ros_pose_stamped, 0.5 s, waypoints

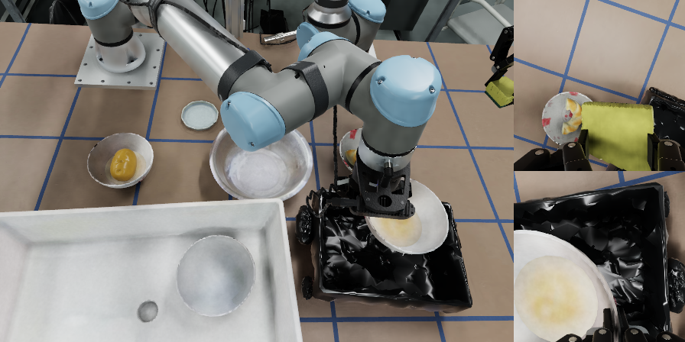R 612 267 222, 6 18 -98, -17 -97 -19, 8. L 436 507 366, 0 0 -100, 94 35 0, 47. Camera 870 18 798, -50 6 -86, 1 100 6
right_pose: {position: {x: 0.6122, y: 0.2667, z: 0.2223}, orientation: {x: -0.992, y: 0.087, z: -0.020, w: 0.094}}
right_gripper: {position: 0.0078}
left_pose: {position: {x: 0.4357, y: 0.5068, z: 0.3662}, orientation: {x: -0.572, y: -0.820, z: -0.001, w: 0.002}}
left_gripper: {position: 0.0474}

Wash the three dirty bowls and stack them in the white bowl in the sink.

right_pose: {position: {x: 0.6221, y: 0.2682, z: 0.2266}, orientation: {x: -0.994, y: 0.035, z: -0.092, w: 0.050}}
right_gripper: {position: 0.0000}
left_pose: {position: {x: 0.4356, y: 0.5069, z: 0.3661}, orientation: {x: -0.572, y: -0.820, z: -0.001, w: 0.002}}
left_gripper: {position: 0.0071}
